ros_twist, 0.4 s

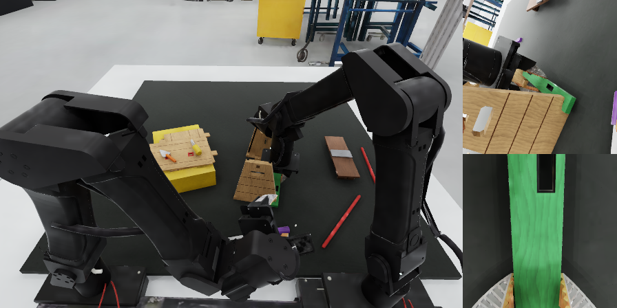R 318 -121 24, 13 -3 -99, -18 -98 1, 24. L 110 -90 117, 84 -48 -26, -44 -33 -84, 90. Camera -208 -4 563, 76 3 -65, 4 -100 0

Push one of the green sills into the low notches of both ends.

right_twist: {linear: {x: 0.001, y: 0.003, z: 0.001}, angular: {x: 0.00, y: 0.00, z: 0.00}}
right_gripper: {position: 0.000}
left_twist: {linear: {x: 0.000, y: 0.000, z: 0.000}, angular: {x: 0.00, y: 0.00, z: 0.00}}
left_gripper: {position: 0.090}
